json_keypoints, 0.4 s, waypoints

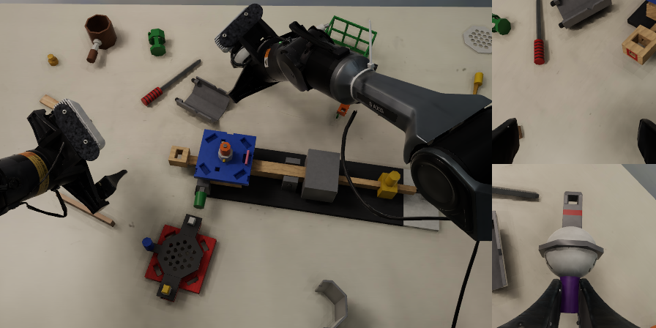R 497 -4 85, 58 27 -77, 65 -72 23, 15. L 324 236 94, 61 -37 -70, -75 -57 -34, 90. Camera -4 23 705, 44 -2 -90, -1 -100 1
{"right": {"points": [427.8, -36.3, 177.4, 485.6, 8.3, 80.6, 508.0, -16.7, 88.7]}, "left": {"points": [251.1, 280.8, 178.6, 283.2, 204.8, 75.6, 365.0, 267.5, 113.4]}}

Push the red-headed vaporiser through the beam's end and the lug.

{"right": {"points": [405.8, -20.4, 202.3, 461.4, 34.2, 110.5, 466.3, 15.7, 104.7]}, "left": {"points": [250.9, 280.7, 178.5, 282.7, 204.6, 75.3, 365.0, 267.4, 113.3]}}
